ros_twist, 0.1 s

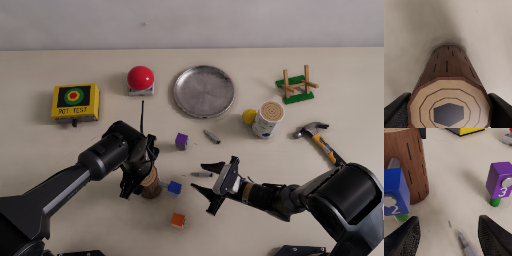R 233 -22 74, 42 82 -40, 89 -46 -1, 54. L 229 126 116, -1 -1 -100, 93 -36 -1, 70. Camera 1 1 876, 43 0 -90, -2 -100 0

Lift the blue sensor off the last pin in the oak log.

right_twist: {linear: {x: -0.107, y: 0.011, z: 0.024}, angular: {x: 0.02, y: -0.02, z: 0.22}}
right_gripper: {position: 0.054}
left_twist: {linear: {x: 0.000, y: 0.000, z: 0.000}, angular: {x: 0.00, y: 0.00, z: 0.00}}
left_gripper: {position: 0.050}
